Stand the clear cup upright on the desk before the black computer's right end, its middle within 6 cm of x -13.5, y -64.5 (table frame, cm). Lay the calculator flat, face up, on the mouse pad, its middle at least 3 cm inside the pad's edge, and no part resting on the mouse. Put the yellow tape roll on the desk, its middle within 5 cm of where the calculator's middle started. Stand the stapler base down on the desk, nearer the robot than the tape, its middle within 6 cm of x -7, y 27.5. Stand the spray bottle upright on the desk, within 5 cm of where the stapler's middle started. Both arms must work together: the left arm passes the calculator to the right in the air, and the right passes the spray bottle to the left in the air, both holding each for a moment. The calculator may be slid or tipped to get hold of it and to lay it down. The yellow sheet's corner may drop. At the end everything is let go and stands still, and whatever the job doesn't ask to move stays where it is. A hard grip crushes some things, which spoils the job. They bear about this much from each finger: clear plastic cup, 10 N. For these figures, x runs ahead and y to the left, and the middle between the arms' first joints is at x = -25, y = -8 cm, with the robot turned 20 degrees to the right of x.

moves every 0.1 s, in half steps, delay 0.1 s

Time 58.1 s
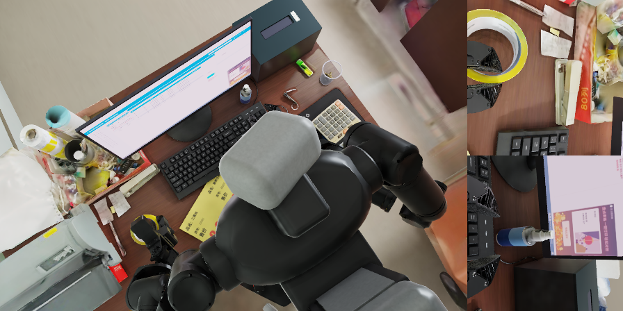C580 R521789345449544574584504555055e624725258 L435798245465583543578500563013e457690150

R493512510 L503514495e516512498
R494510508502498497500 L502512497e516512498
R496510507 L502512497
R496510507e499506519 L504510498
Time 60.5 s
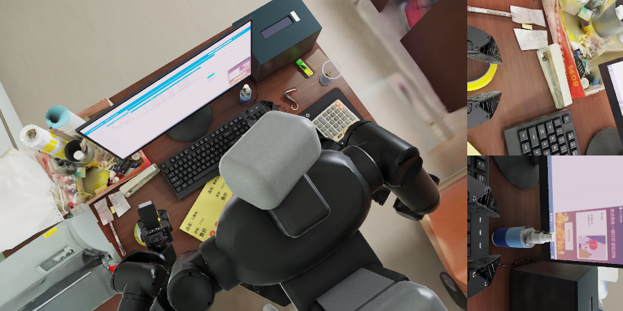C580 R518792348449544574583501556055e622728263 L433790251466584542591519536039e443686156

L485498540486534514500
L482498541486534514500
L482498541487534516500
L482498538486534517500
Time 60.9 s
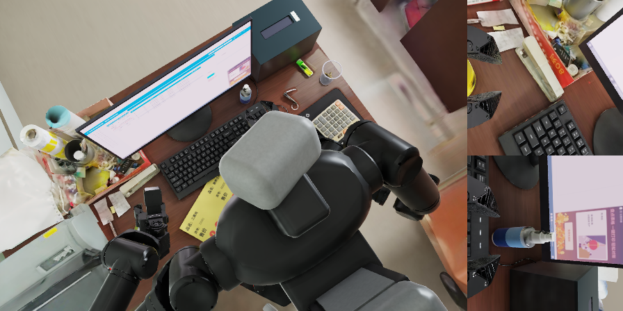C580 R518792348449544574583501556055e622728263 L430789259467585541594531512039e427684171

L483500537484534516500
L479500534482536517500
L481500533482536517500e455444631
L483500532484534516500
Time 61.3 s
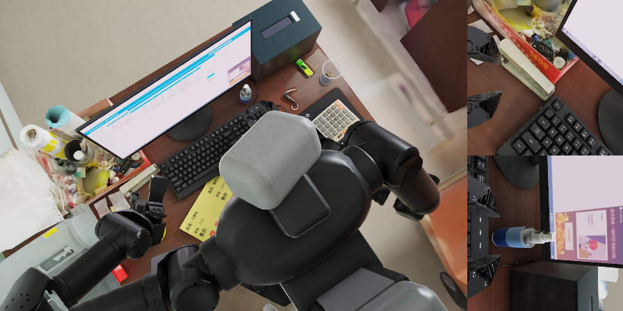C580 R518792348449544574583501556055e622728263 L426789266467586540591540487039e411671197

L486502529487532516500
L493504517492520509500
L494504516491520511500
L491506513488526511500
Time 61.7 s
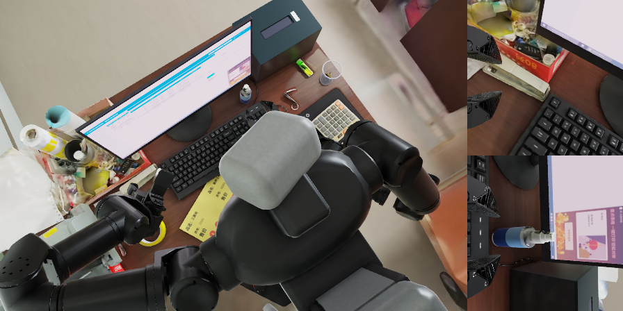C580 R518792348449544574583501556055e622728263 L424789271467586539583546468039e408666212

L494504513492520509500
L494504508492518509500
L496506507491522511500
L496504509491522511500
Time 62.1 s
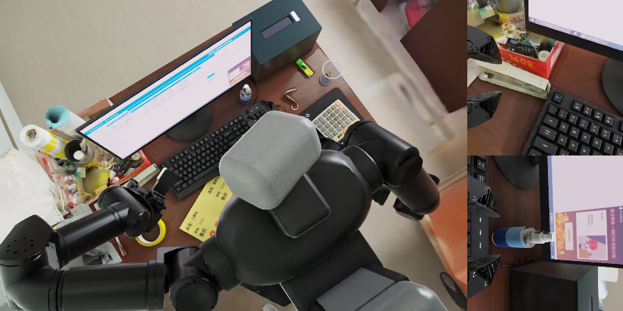C580 R518792348449544574583501556055e622728263 L423790273467586538573549453039e408664220

L496506507489522509500
L496508509489524509500
L494508508489522512500
L498504503493514507500
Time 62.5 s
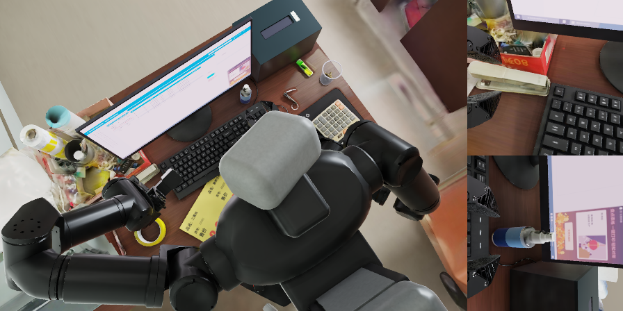C580 R518792348449544574583501556055e622728263 L422792275467587537562550439039e409663228

Le499504502
Le498504492
hold
hold
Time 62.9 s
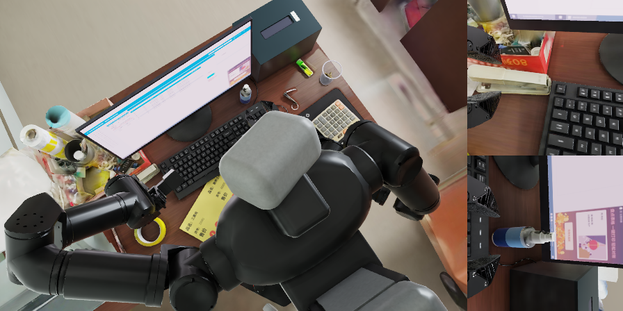C580 R518792348449544574583501556055e622728263 L421792275467587537558550435039e409663230

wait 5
R499504504 L490522508
R497510508 L480546515
R495510511 L473552518
R494510513 L478548519
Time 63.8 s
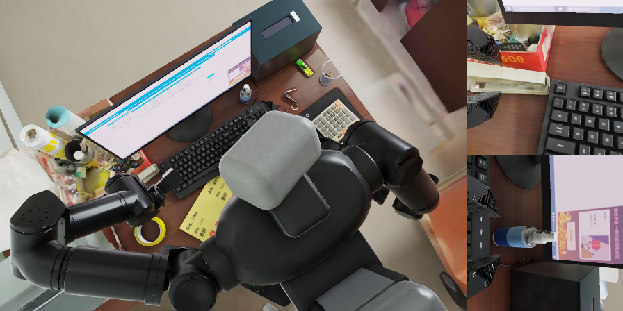C580 R518794349449544574582500557055e621728263 L419797277467587537558549435039e409666232

R492510512 L490532508491502492500
R492510512 L502518497481502482500
R492510512 L504504491476500479500
R492510512 L502498494475500481500
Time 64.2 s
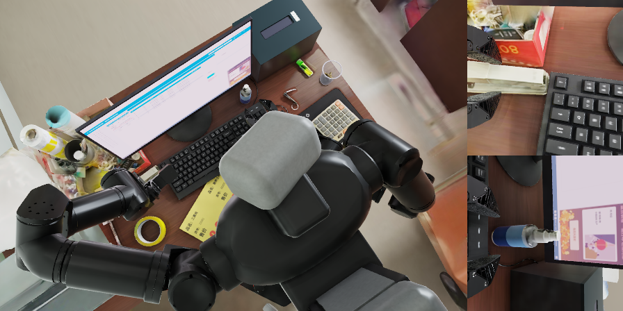C580 R517796351449544574583500556055e619730264 L420803277476593528562537430040e410667236

R493510510 L501498491475500481500
R493510510e495508518 L503498492476500479500e503484507
R486516522e486514524 L499498494481500485500e502492501
R480518530 L496498502489498491500
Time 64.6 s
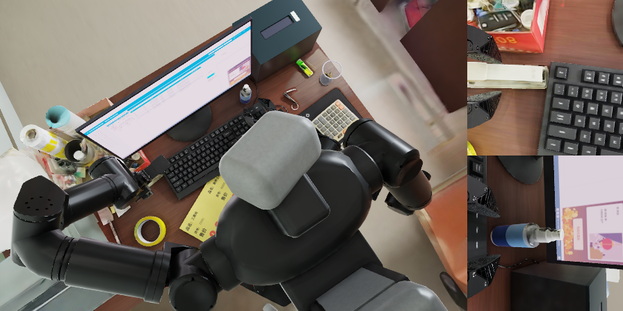C580 R516798353449544574583501556055e618732266 L422804274491599510565513425040e411662238

R479514532 L497498501493500493500
R482512524 L496498502493500496500
R485510519 L496498502495500497500
R487508516 L496500502497500498500
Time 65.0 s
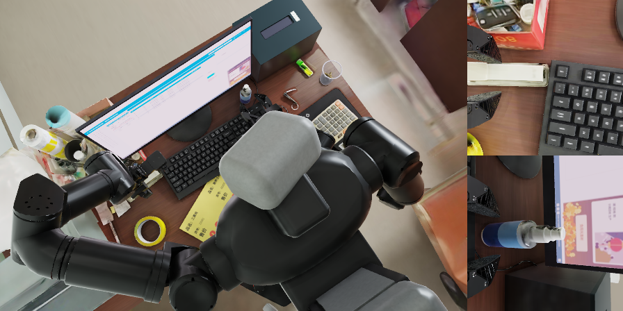C580 R513801358449544574583500556055e614735270 L422804274497600504566505425040e411662239

R489506512 L497500501497500498500
R492506509e496504521
R493506507e497504522 L499500502498500499500
R492504509 L499500502497500498500
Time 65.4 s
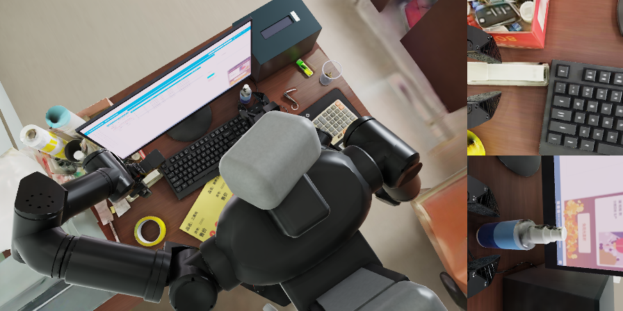C580 R511803360449544574583501556055e612736273 L422804273499600502566502425040e412662240

R492502509
R493504510 L499500502498500499500
R494502506
hold
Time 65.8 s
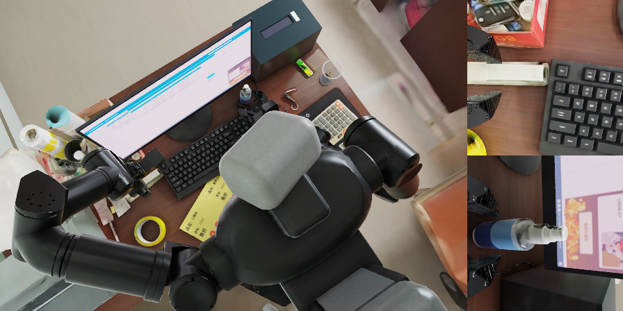C580 R510804362449544574583500556055e611737275 L422804274500600500566500425040e412661240

hold
hold
hold
hold
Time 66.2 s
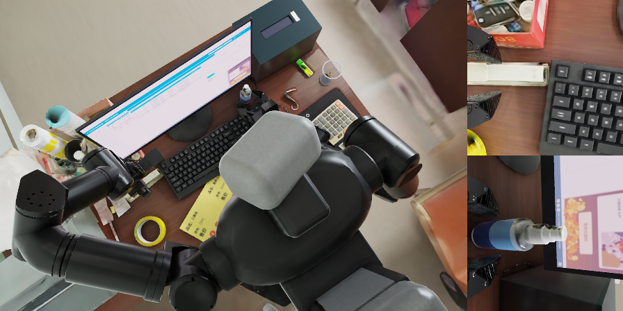C580 R510804362449544574583501556055e611737275 L422803274500600500566500425040e412661241

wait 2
R500500500501500498460 L500500500500500500460
R500500500501500498460 L500500500500500500460
R500498500500500500460 L500500500500500500471
R500498500500500500463 L500500500500500500477
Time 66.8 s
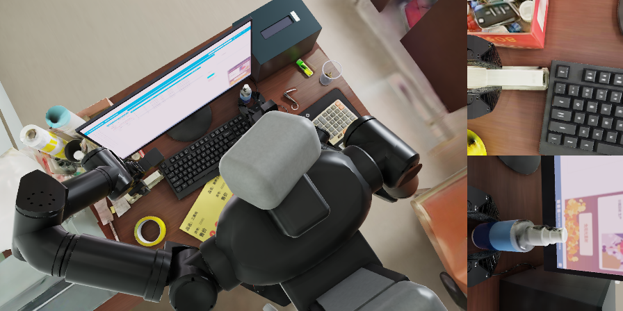C580 R510804362449544574583500556038e611737275 L422803274500600500566500425024e412661240

R502456494500500500463 L507452490500500500477
R503414488500498500463 L512406482500500500477
R488420475503490502490 L514408471
R476458460502482501490 L515436457503502499490
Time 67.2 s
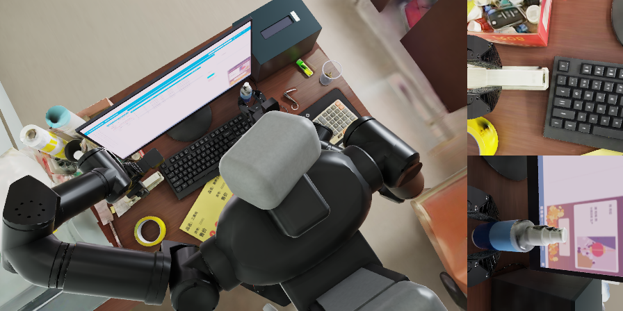C580 R509794360448544573582500558038e615735274 L424793271500600499566500425024e412654235

R481492463498486499490 L512468460e496480445
R478494464500486500490 L513486456e496496449
R469496453500480500490 L518496445500502500490
R464498442500476500490 L522500428
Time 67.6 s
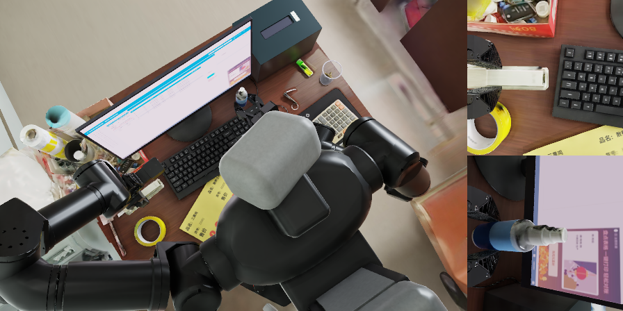C580 R505791352440544567575500566038e619733276 L426787262500600500565500424024e411649224

R466498443500476500490 L521500430500504500490
R465496445500476500490 L519500428
R463494447502476501490 L522500428e502498439
R463494444502476501490e499500502 L522500428501502498490e505496443
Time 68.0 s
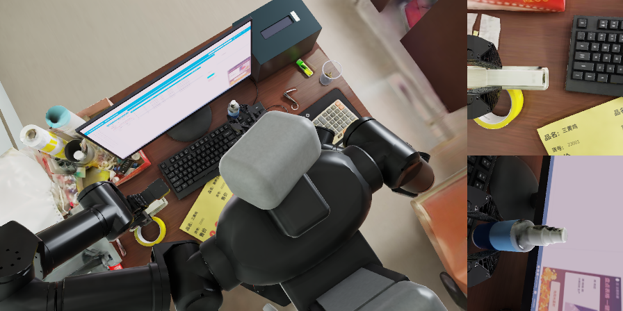C580 R498791341430544556562500578038e621732278 L430787248500600500563500422024e411647215

R463496444500476500490e497502501 L523500429
R465496445500478500490 L523500426498502499490
R463496447500478500490 L523500426
R465496445500476500490 L520500427500504500490
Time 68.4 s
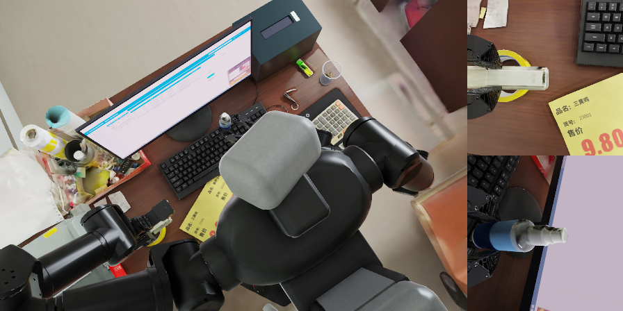C580 R490790329421544543548500588038e620732279 L434787234500600500562500421024e413645208

R465494445502476501490 L521500425
R465496445502476501490 L521502422
R463498444500476500490 L522506423497502501490
R465498448501476498490 L526520433
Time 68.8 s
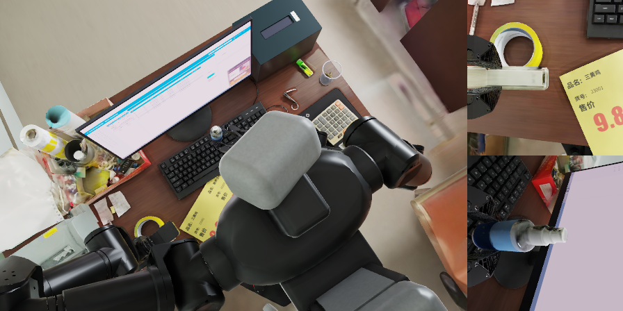C580 R483789318415544529533500594038e619733282 L438787221500600501560501420024e414643207

R467496449500478500490e484510506 L532532442
R478496468500486500490e489508498 L525526466
R482498473500490500490 L513530480
R480498472502488501490 L506536492
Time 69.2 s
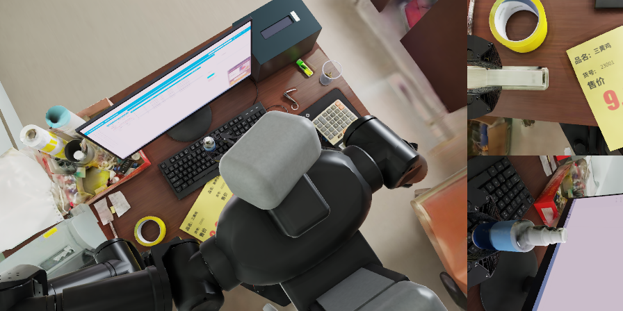C580 R478789309412544518520500598038e617734284 L442792211500600499559500420024e412648204

R480496469500488500490 L509536494
R484498477500490500490 L509530497
R485496483502492501490 L507524497
R488498485500494500490 L504518498
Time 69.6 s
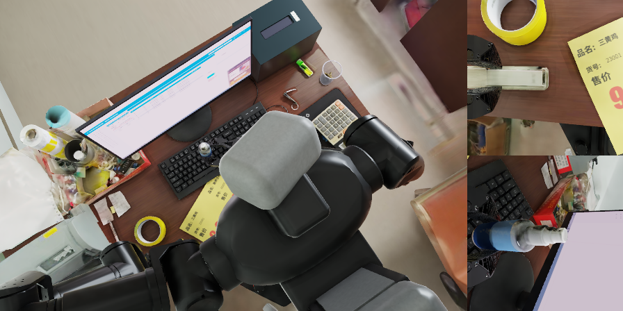C580 R475789304411544512513500599038e615735285 L443798209500600500559500420024e411656201

R492500487500494500490 L503516499
R492498490 L503514499
R494500491500496500490 L503512499
R494500491 L503510499
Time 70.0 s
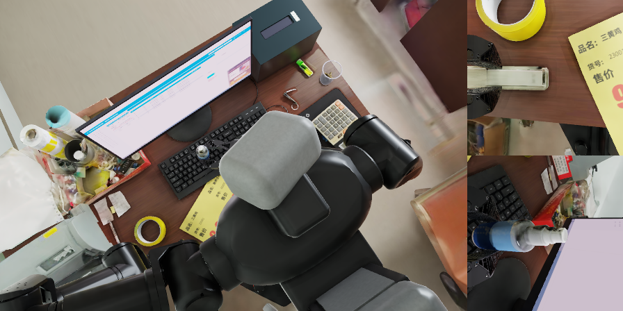C580 R473789302411544508509500600038e614736286 L444801209500600500559500420024e411660199

R494500494500496500490 L503510499
R496500492 L502510501
R498500496 L502506501
hold
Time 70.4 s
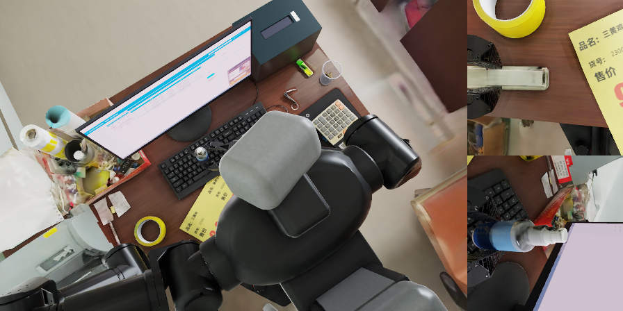C580 R472789300411544506507500600038e613736287 L444803208500600499559500420024e411662197

hold
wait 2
L501500503501500498533
L501500503501500498533
L497500501500502500529
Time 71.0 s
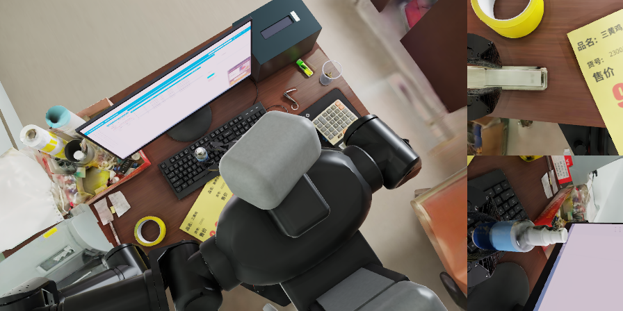C580 R472789300411544506507500600038e613736287 L445803208501600500560500420035e411662197

L497500498499502502513
hold
L503500502
L503500502
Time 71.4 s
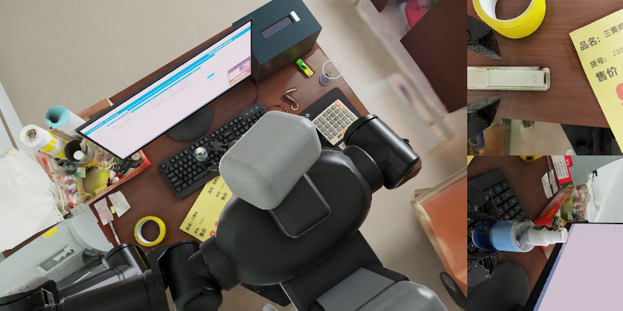C580 R472789300411544506507500600038e613736287 L444803208500600500559500419056e411661198

hold
hold
L503452507501498498500
L504406512504498498500
L501418534509498494500
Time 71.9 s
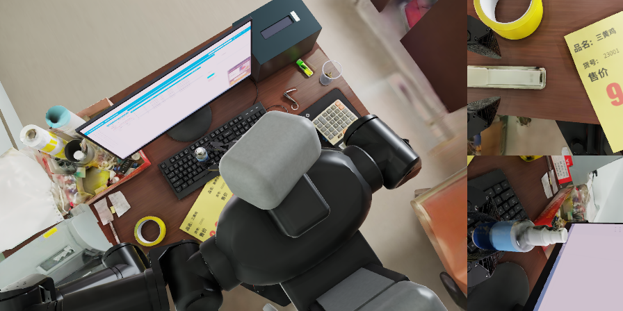C580 R472789300411544506507500600038e613736287 L445800209502600500560499420056e411659199

L508452549512492489500
L512474561515490488500
L513480564517490489500
L512482565518490488500
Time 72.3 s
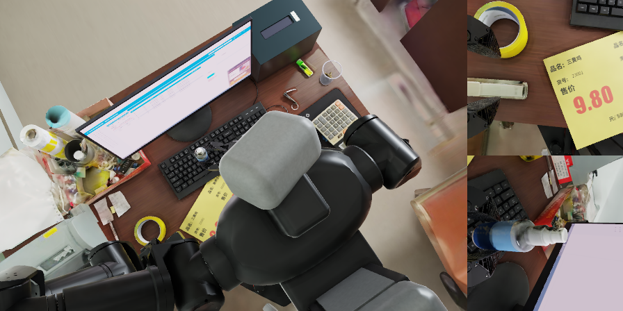C580 R472789300411544506507500600038e613736287 L449788221510599511564502423056e414643205

L512480565516490487500
L510482564515490488500
L512482565517492489500
L514482569518490488500
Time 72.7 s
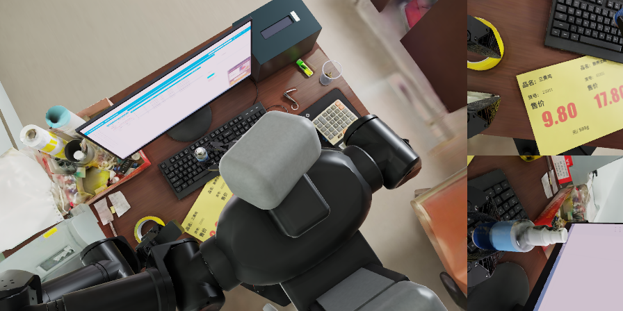C580 R472789300411544506507500600038e613736287 L453784234519595523570504428056e415641203

L515482570517490485500
L515482570519490486500
L514482569518490488500e500522468
L517482569516490487500e501526467
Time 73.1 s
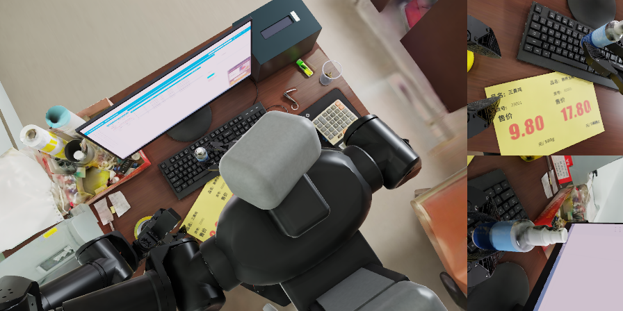C580 R472789300411544506507500600038e613736287 L457780246526590535574505433056e415642200

L516480573519490486500
L516480573519490486500
L515482570518488488500
L517482572519490486500
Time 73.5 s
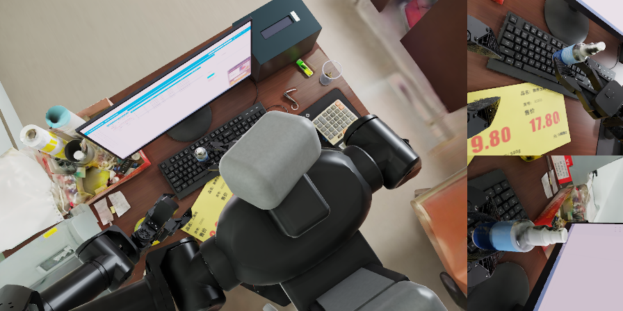C580 R472789300411544506507500600038e613736287 L462776261532581549580504440056e415649194

L517480572519490486500
L515480570517490485500
L518480570517490485500
L517480572519488486500
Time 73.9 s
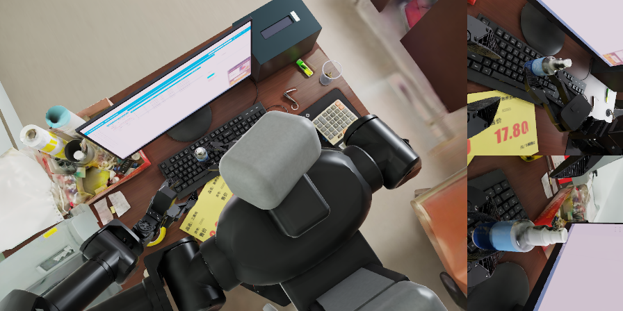C580 R472789300411544506507500600038e613736287 L466772275537571560584503446056e415660189

L518482570517488485500
L519490568515490488500
L518496567514492490500
L513496545509496494500
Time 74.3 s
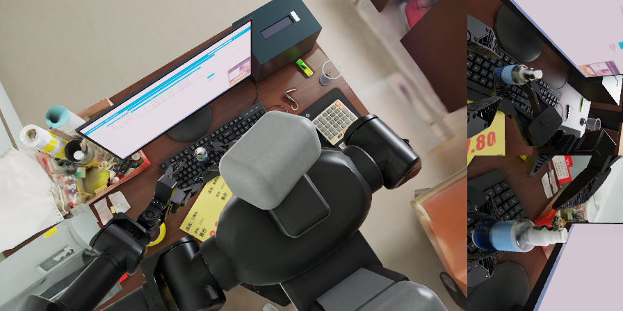C580 R472789300411544506507500600038e613736287 L471770289538560570588500452056e417675183

L508510534
L509520530
L510518531
L507514526
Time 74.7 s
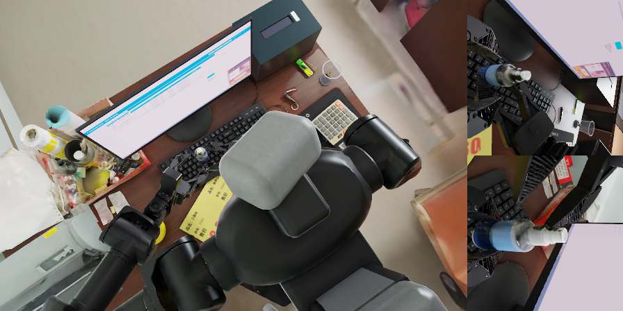C580 R472789300411544506507500600038e613736287 L473772294539558572588500452056e421688180

L508512520
L506510516
L504510512
L503510509
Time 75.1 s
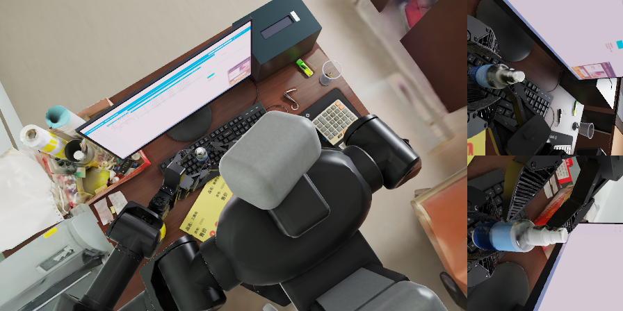C580 R472789300411544506507500600038e613736287 L475774299538557572588500453056e424697180

L503510509
L503508509
L502508508
L501508506
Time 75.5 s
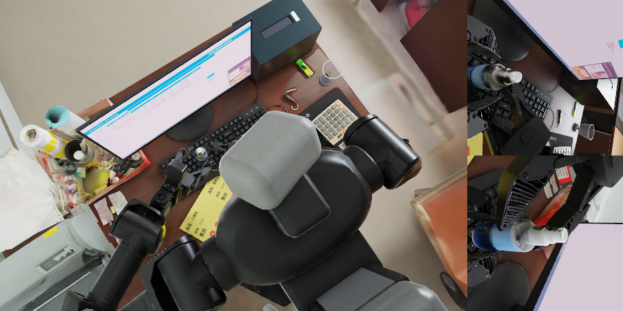C580 R472789300411544506507500600038e613736287 L476775301538557572588500453056e426701180

L499506502
L498504499
hold
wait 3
L500502500500498500460
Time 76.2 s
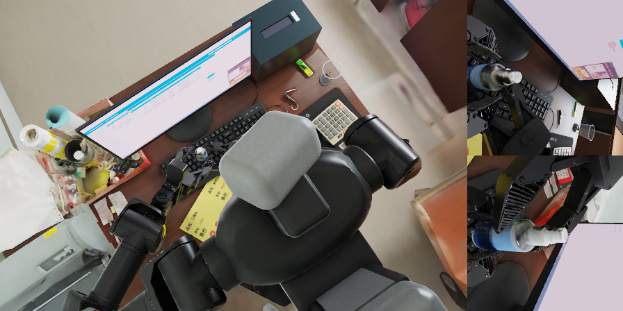C580 R472789300411544506507500600038e613736287 L476776301538557572588500453056e426702180

L500500500500498500460
L501500498500500500460
L503500499501500498464
L502500501501500498463
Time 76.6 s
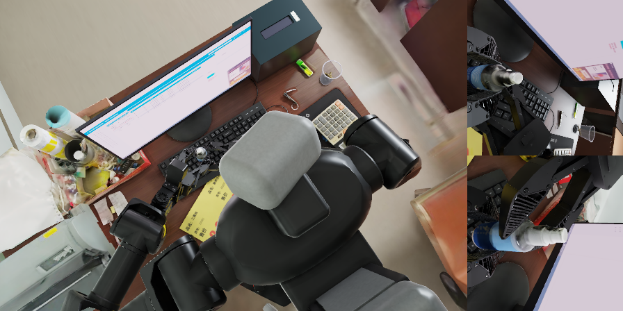C580 R472789300411544506507500600038e613736287 L476776301538557573589500454037e426702180

L501500498498500499463
hold
hold
hold
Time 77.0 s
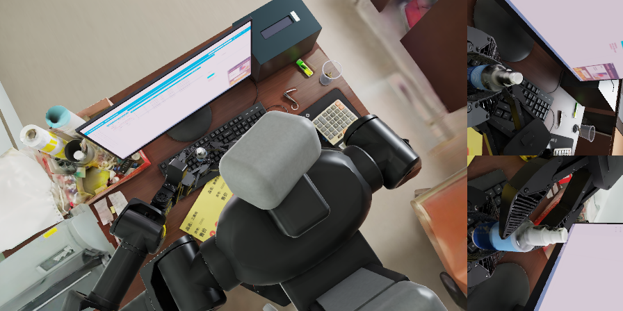C580 R472789300411544506507500600038e613736287 L476776301538558572589500454038e426702180

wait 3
R500500500500500500523 L502498501
R500500500500500500523
R502498501500500500521
R506500499500500500509
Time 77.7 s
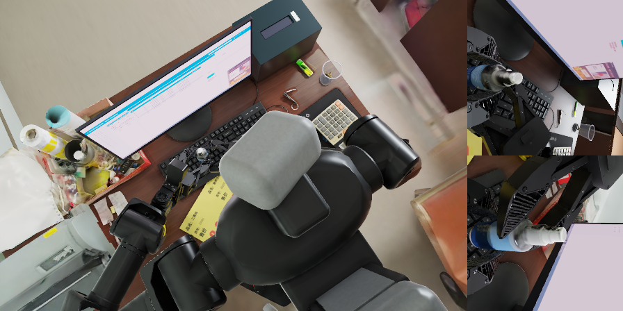C580 R471789300410544506507500600050e613736287 L476776301538558572588499453037e426702180

R508500498 L469500503
R510500499 L442502504
R509498501 L421506495501492503490
R510500499 L424506488501484503490
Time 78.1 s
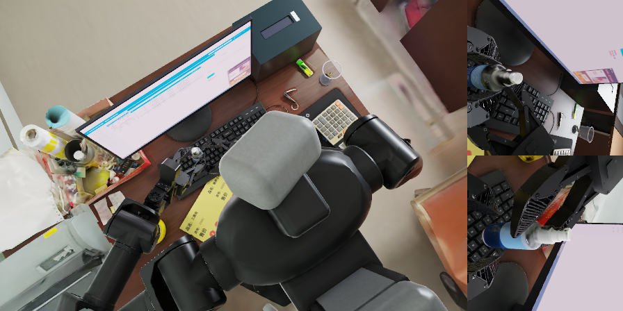C580 R472788300410544506507500600059e614736287 L470776302539557573589499454037e424699180

R509500497 L430510475498480503490
R508498498 L431510470499478502490
R508498498 L433510467499478502490
R510500499 L432514464496478502490
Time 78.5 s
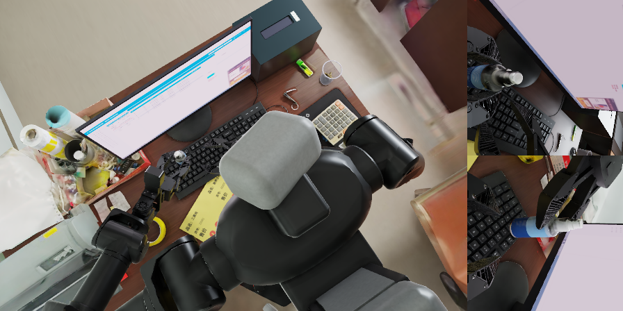C580 R474787300410544506507500600059e615735287 L457776298527556578595499467037e421689179

R510500499 L436512467497478501490
R508500498 L435512468497478501490
R508500498 L435514464497478501490
R509498497 L434512465498478503490
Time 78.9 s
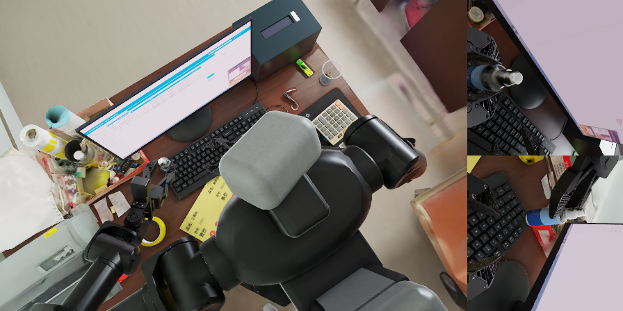C580 R475787300410544506507500600059e617734287 L444777292514556581599499483037e418679181

R508498498 L437514465496478502490
R508500498 L438512466497478501490
R510500499 L436512467499478502490
R510498499 L438516466497480501490
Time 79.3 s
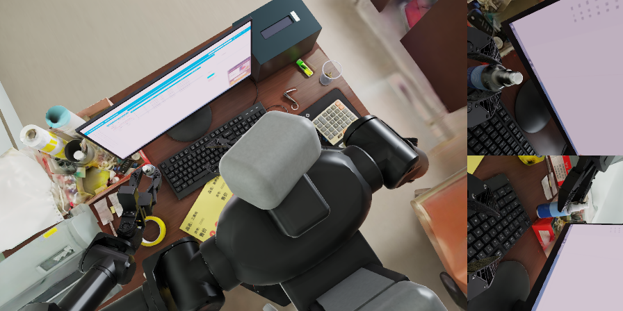C580 R476786300410544506507500600059e618734287 L433778287502557582600499497037e417674183

R506500499 L462514477497488501490
R521492497 L480524487
R534486496 L487534491
R537486496 L486536493
